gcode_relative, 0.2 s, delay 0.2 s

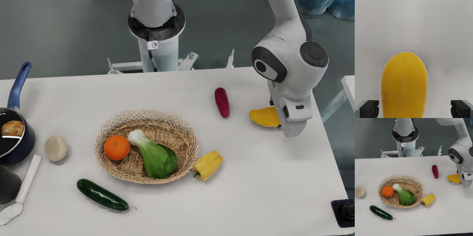R 514 383 70, 2 0 -100, 100 8 2, 78. Camera 932 50 874, -46 2 -89, 5 100 0

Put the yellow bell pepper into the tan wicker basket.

G91 G1 X30.1 Y-44.4 Z3.4 A-0.1 B1.4 C7.6 S78.0
